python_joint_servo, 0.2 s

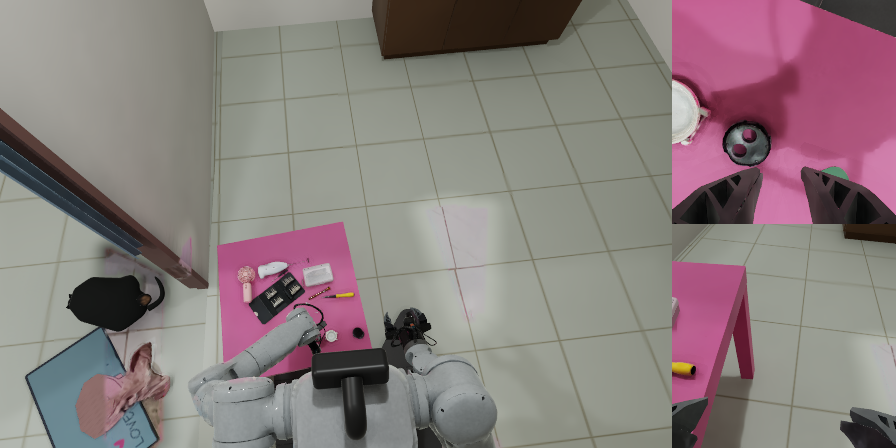R joints -138 -76 86 -108 9 4 -3, 254 -202 173, 80 11 -59, 14 -99 0, 79. L joints 79 -58 -25 -83 69 -10 -61, 219 120 40, 0 0 -100, -45 90 0, 22. Camera 23 14 1504, 40 -2 -92, -8 -100 -2
right.servo_j([-2.410, -1.324, 1.508, -1.893, 0.155, 0.065, -0.044])
right.gripper.move(0.079)
left.servo_j([1.379, -1.016, -0.442, -1.455, 1.213, -0.166, -1.068])
left.gripper.move(0.022)

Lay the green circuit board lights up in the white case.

left.servo_j([1.338, -0.984, -0.385, -1.462, 1.265, -0.288, -1.028])
left.gripper.move(0.027)
